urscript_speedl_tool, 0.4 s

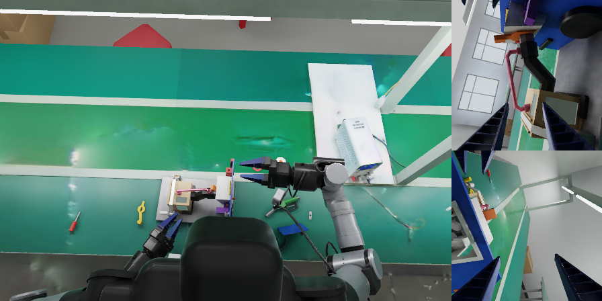R 67 962 363, -99 11 7, -9 -98 20, 69. L -148 1090 236, 58 10 81, 20 95 -25, 44. Camera 1227, 1 91 41, 100 -1 0

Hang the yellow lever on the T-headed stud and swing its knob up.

speedl(in_tool([0.000, 0.000, 0.000, 0.00, 0.00, 0.00]), a=5) # right
rq_move(83) # right
speedl(in_tool([-0.096, -0.001, -0.070, -0.09, -0.43, -0.55]), a=5) # left
rq_move(144) # left
